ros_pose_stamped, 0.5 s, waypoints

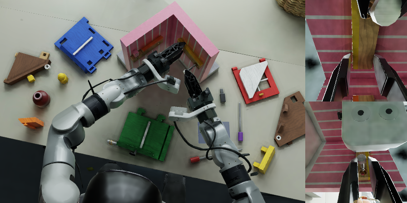R 375 -64 128, 82 57 -1, 2 -2 100, 13. L 442 -38 133, 75 -66 -2, -2 1 -100, 30. Camera 77 -32 936, 25 5 -97, 20 -98 0
right_pose: {position: {x: 0.3745, y: -0.0642, z: 0.1284}, orientation: {x: 0.337, y: 0.625, z: 0.628, w: 0.317}}
right_gripper: {position: 0.0133}
left_pose: {position: {x: 0.4422, y: -0.0379, z: 0.1326}, orientation: {x: -0.294, y: 0.650, z: -0.639, w: 0.287}}
left_gripper: {position: 0.0303}

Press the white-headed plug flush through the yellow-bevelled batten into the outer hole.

right_pose: {position: {x: 0.3808, y: -0.0697, z: 0.1286}, orientation: {x: 0.338, y: 0.624, z: 0.629, w: 0.318}}
right_gripper: {position: 0.0000}
left_pose: {position: {x: 0.4422, y: -0.0379, z: 0.1324}, orientation: {x: -0.294, y: 0.650, z: -0.639, w: 0.287}}
left_gripper: {position: 0.0000}
